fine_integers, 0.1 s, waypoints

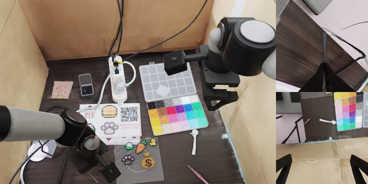R 389 -149 327, -4 0 -100, 100 -1 -4, 89. L 304 162 51, -20 17 -96, -70 66 26, 3. Camera 39 11 827, 57 0 -82, 0 -100 0
38869,-14910,32651,-22106,-21924,388,8916,30395,16234,5096,11924,-27592,-3646,282

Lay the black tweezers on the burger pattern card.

38869,-14910,32651,-22106,-21924,388,8916,33427,14155,5508,13445,-26865,-3490,0
